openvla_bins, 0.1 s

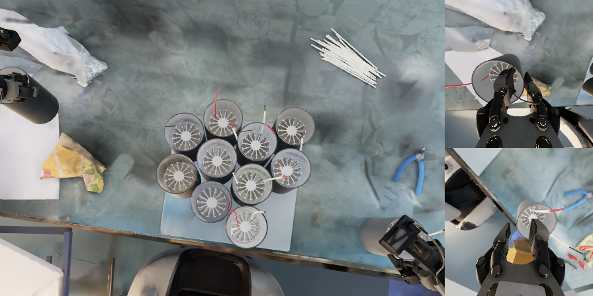R 370 215 729, -24 -5 97, 72 -68 14, 40. L -445 -135 806, 7 -13 99, 98 19 -4, 16. Camera 928, 0 -21 -98

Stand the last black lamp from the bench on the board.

128 130 137 128 128 128 82 135 136 125 128 131 141 0
